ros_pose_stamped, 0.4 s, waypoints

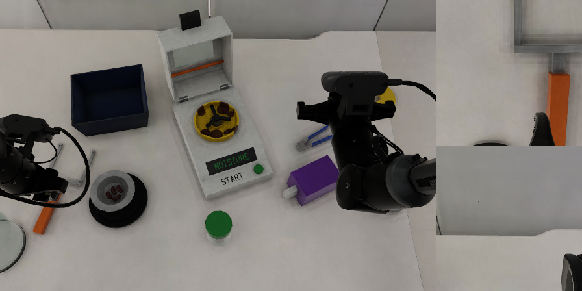R 423 -180 181, 97 2 -23, 2 -100 1, 0. L 271 318 63, 10 -3 -99, -19 -98 1, 43. Camera 3 7 713, 49 1 -87, 1 -100 0
right_pose: {position: {x: 0.4225, y: -0.1795, z: 0.1815}, orientation: {x: -0.785, y: -0.011, z: -0.619, w: 0.005}}
right_gripper: {position: 0.0000}
left_pose: {position: {x: 0.2711, y: 0.3177, z: 0.0629}, orientation: {x: 0.994, y: -0.095, z: 0.049, w: 0.012}}
left_gripper: {position: 0.0434}

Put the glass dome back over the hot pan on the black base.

right_pose: {position: {x: 0.4225, y: -0.1795, z: 0.1815}, orientation: {x: -0.784, y: -0.011, z: -0.620, w: 0.006}}
left_pose: {position: {x: 0.2247, y: 0.3604, z: 0.1376}, orientation: {x: 0.998, y: 0.027, z: 0.060, w: 0.000}}
left_gripper: {position: 0.0446}
